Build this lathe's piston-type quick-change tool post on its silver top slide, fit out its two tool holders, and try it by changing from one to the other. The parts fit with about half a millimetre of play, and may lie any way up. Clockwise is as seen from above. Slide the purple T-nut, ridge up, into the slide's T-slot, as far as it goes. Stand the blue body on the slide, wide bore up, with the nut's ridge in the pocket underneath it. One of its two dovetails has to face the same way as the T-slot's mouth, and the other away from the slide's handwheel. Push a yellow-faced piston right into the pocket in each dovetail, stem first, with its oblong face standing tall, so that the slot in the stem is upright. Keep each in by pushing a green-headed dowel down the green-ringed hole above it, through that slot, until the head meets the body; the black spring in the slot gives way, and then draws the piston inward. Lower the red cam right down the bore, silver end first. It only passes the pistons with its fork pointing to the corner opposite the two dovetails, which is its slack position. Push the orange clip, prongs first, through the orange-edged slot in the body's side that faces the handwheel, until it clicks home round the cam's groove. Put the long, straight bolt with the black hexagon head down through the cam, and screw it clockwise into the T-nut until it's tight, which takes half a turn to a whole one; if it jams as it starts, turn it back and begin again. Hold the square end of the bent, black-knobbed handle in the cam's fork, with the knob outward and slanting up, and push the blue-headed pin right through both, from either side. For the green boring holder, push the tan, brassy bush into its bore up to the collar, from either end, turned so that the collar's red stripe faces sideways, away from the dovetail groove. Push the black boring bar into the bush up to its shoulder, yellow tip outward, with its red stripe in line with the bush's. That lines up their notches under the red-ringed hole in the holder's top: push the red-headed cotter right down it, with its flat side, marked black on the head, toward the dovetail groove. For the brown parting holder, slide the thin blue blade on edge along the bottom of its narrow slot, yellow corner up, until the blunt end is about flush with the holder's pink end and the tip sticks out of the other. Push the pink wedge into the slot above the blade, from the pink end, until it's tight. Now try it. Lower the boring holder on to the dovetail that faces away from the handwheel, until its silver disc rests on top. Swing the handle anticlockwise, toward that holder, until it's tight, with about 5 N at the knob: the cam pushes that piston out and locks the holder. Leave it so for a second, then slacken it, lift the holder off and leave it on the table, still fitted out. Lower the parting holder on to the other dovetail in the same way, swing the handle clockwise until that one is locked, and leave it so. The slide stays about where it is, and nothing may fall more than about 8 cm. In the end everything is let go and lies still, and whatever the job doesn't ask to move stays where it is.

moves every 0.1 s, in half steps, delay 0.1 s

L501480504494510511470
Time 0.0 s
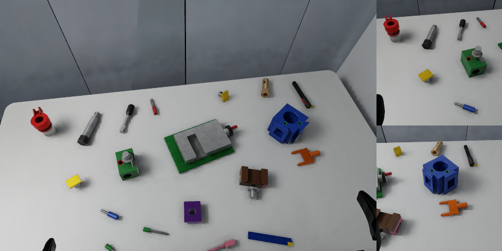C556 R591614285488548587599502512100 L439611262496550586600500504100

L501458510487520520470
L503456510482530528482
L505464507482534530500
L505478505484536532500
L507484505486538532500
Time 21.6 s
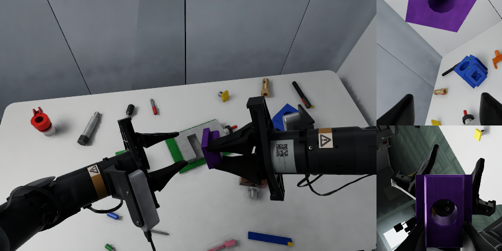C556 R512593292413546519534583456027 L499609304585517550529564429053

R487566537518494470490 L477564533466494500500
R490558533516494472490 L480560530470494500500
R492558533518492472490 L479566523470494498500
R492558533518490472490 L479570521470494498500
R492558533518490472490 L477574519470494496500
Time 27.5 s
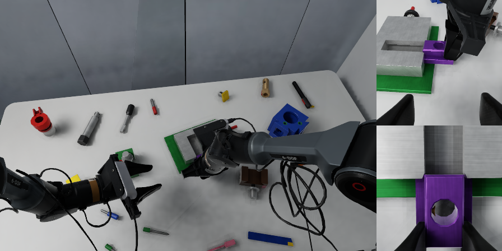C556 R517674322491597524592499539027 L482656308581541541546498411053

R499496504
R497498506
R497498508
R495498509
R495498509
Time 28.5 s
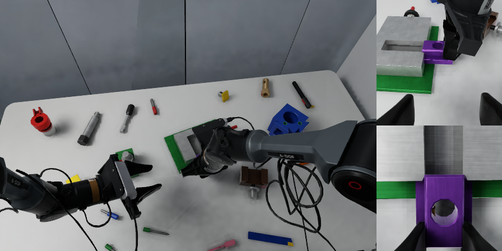C556 R516674323492597522592499539027 L482656308581541541546498411053

R494498511
R494496511
R495498509
R495498509
R495498509
R495498509
R495498509
R495498509
R495498507
R495498507
R497498508
hold
R501498492
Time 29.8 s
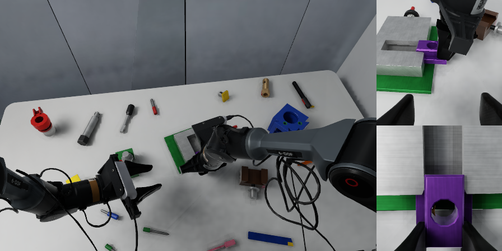C556 R515674325490597523592500538027 L482656308581541541546498411053

R501498490
R501498492
R502498498
R502498502
R499498508
R496498514
R492498515
R494498513
R494496511
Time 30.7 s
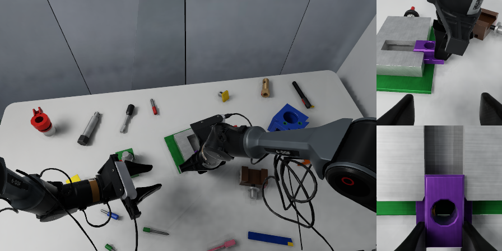C556 R515674326491597523592499539027 L482656308581541541546498411053

R494498513
R494498515
R492498517
R492498517
R494498515
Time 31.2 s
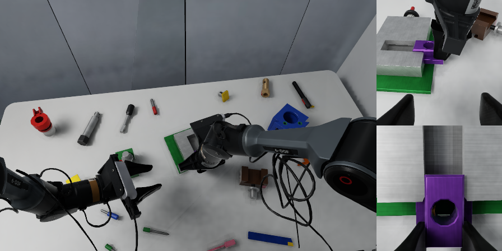C556 R515674326492597522593499538027 L482656308581541541546498411053

R494498515
R494498515
R496498514
R496498512
R496498512
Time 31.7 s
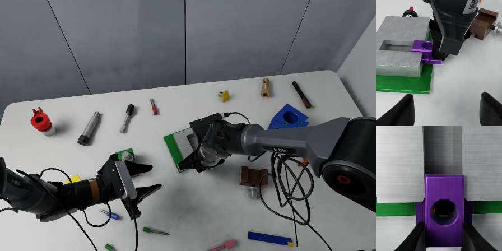C556 R514674327492597522593499538027 L482656308581541541546498411053

R497498510
R497498508
R497498506
R497498504
hold
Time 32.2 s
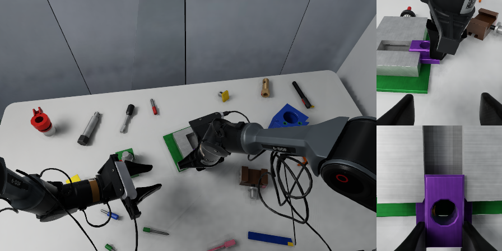C556 R514674328492597522592499539027 L482656308581541541546498411053

hold
R502498498502498502490
R503498496503496506490
R502498500499496504490
R502500500496498499490
R503498496496500499490
R501496494500500502490
R501496492501504504490
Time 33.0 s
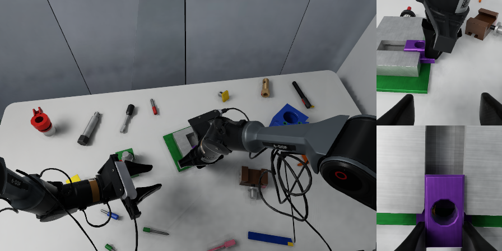C556 R514674330489597523590500543027 L482656308581541541546498411053

R499496494503508504490
R501498496500510502490
R501498496494512499490
R503496494492506499490
R503498492490500499490
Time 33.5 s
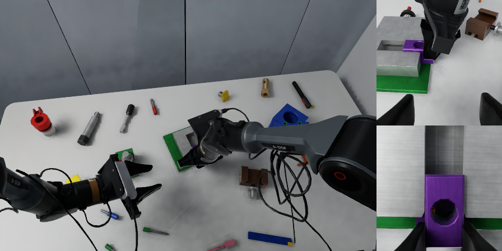C556 R513675331489596525591500542027 L482656308581541541546498411053

R504498486494502499490
R504496484498504502490
R504496484
R504496484
R504498484
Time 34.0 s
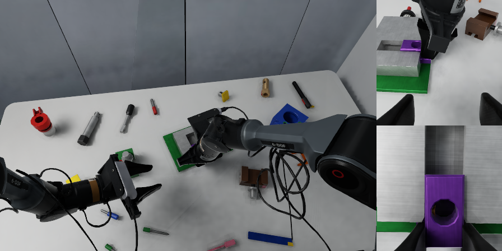C556 R513675331488596524591500542027 L482656308581541541546498411053

R504496484
R504498484
R504498486
R504496488496506499490
R503498492496506499490
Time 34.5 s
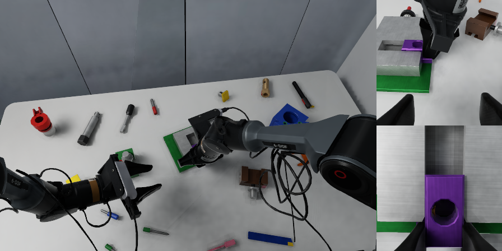C556 R513675331488596524590501543027 L482656308581541541546498411053

R503498492
R503498494
R503498496
R501498496
hold
hold
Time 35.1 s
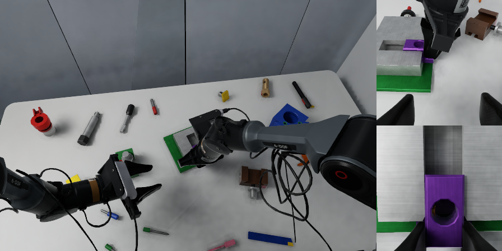C556 R514674330488596524591501541027 L482656308581541541546498411053

hold
hold
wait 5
R498498502502500500514
R498500502502500500512
R500490500500500500510
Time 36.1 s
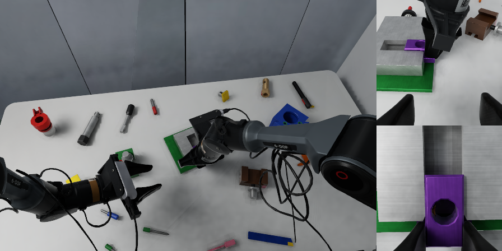C556 R513673330488596524592501540033 L482656308581541541546498411053

R509500495499494494500
R522494485497492490500
R525480479498492488500
R524492483498490488500
R522512487496490487500
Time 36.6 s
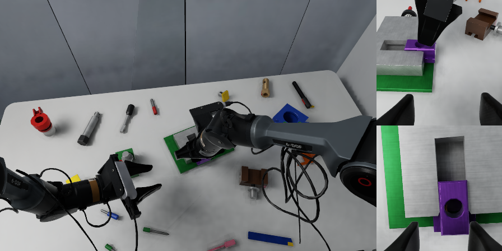C556 R512664330485595526593505536038 L482656308581541541546498411053

R521528493496490487500
R519530494498490488500
R519530496498492488500
R519530496498492488500
R517528496497492490500
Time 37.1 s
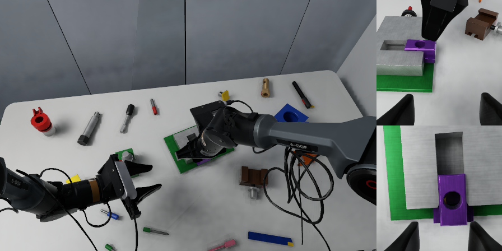C556 R512663329485596525593504537038 L482656308581541541546498411053

R515526496497494492500
R512520498499496494500
R508512499
R504504501
hold
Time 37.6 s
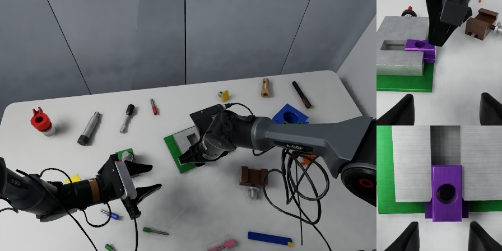C556 R514666328489597523591501541038 L482656308581541541546498411053

hold
hold
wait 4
R514478502510500497462
R530456502521500493462
R536476503534496490477
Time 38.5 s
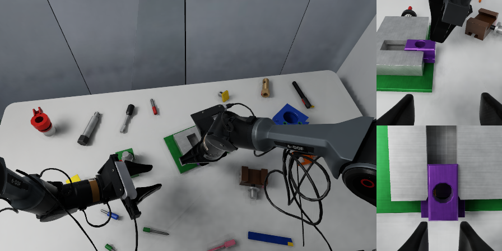C556 R516665328490596526591498541014 L482656308581541541546498411053

R532506504540488491500
R518536488533480496500
R503540476522476501500
R492532469514476504500
R490524472509480505500
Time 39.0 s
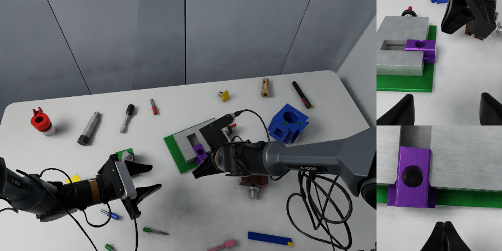C556 R523669327492589544586485548000 L482656308581541541546498411053

R490516481506486503500
R487512492503490504500
R482512500501490504500
R482514502500490502500
R484514502500490502500
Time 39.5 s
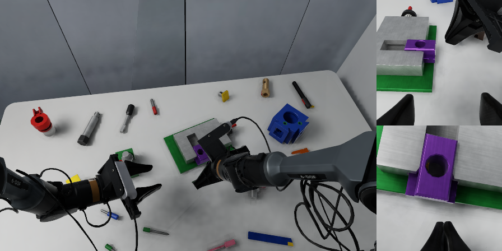C556 R520672324484588546582486556000 L482656308581541541546498411053

R485512504502490502500
R485510508501490504500
R485510508501492504500
R491508507
R495504505
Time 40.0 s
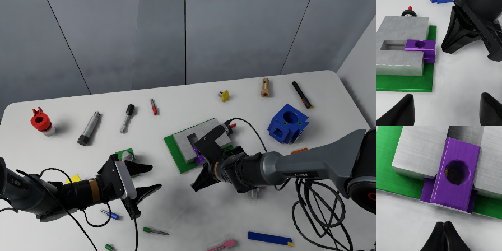C556 R517675324479587544577488562000 L482656308581541541546498411053

R497500506
R499498504
hold
R499498504
R499498504
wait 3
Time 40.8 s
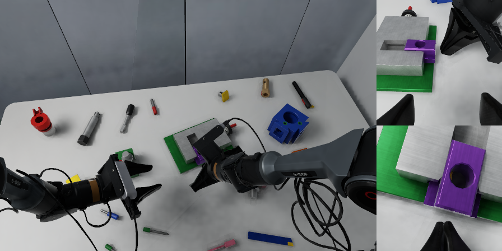C556 R516675324478587544577488563000 L482656308581541541546498411053

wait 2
R501500506500502498500
R500500512500504498500
R500500514
R498500514
R498500514
R496500514
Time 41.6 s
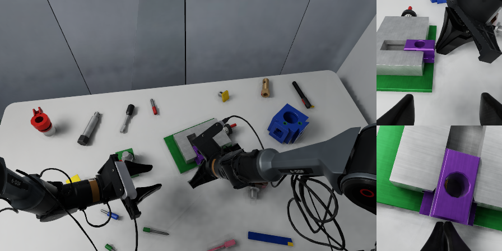C556 R516675327479587544578488561000 L482656308581541541546498411053

R493500519
R488500527
R486498530
R488498531
R493498521
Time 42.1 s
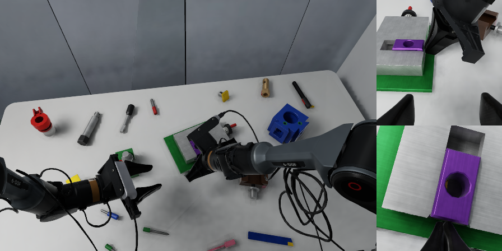C556 R513675331479587544578488561000 L482656308581541541546498411053

R494500517
R494500515
R492498515
R494498515
R494498511
